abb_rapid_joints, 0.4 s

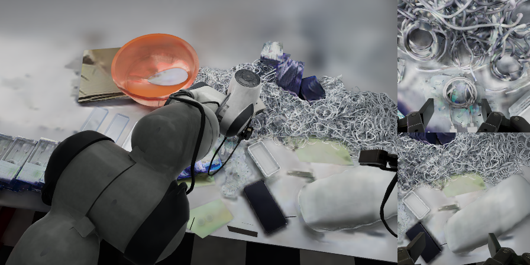R joints 15 -47 -20 -154 -21 126 18, 400 -361 345, 33 -6 -94, -17 -98 0, 88. L joints -35 43 6 -94 -4 135 -17, 592 -33 28, 0 2 -100, -19 -98 -2, 70. Camera 152 30 898, 46 6 -89, 12 -99 0
T_ROB_R: MoveAbsJ [14.7,-47.3,-20.2,-154.2,-21.5,126.3,18.4], vmax, fine, tool0;
T_ROB_R: g_MoveTo 87.7;
T_ROB_L: MoveAbsJ [-35.3,42.6,5.6,-94.1,-4.1,135.4,-17.1], vmax, fine, tool0;
T_ROB_L: g_MoveTo 70.3;

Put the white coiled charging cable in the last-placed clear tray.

T_ROB_R: g_MoveTo 87.3;
T_ROB_L: MoveAbsJ [-34.4,44.7,5.1,-91.4,-4.9,135.2,-17.4], vmax, fine, tool0;
T_ROB_L: g_MoveTo 70.5;
